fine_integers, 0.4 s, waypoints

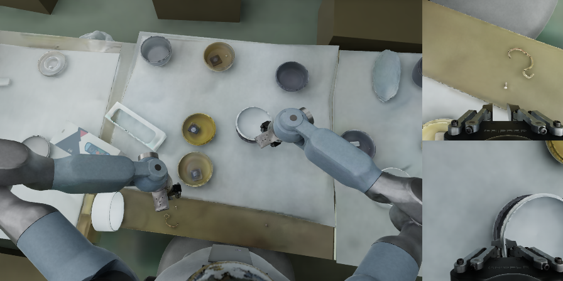R 505 -95 80, 20 15 -97, 78 57 25, 8. L 243 214 56, -10 -8 -99, -33 94 -5, 22. Camera 142 13 1132, 30 8 -95, 11 -99 -5
50539,-9514,7980,13639,26797,3390,804,24257,21352,5562,5070,-29863,1005,2203

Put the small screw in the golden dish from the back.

50729,-9475,10273,13635,26776,3446,0,23262,21466,5219,4046,-29707,642,2106
